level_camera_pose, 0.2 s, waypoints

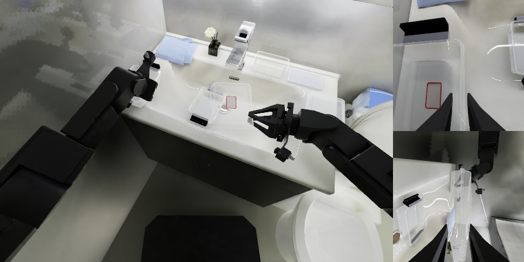R 157 403 277, -93 17 33, -18 -98 1, 26. L -168 468 448, 11 79 61, 90 18 -39, 20. Base. Camera 510, 0 86 50, 100 0 0
R539601319407517533482402501026 L458617362511579561590518461020 B500500500

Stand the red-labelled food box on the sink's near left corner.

R533601322407516533483402500000 L458616361510580559590518461028
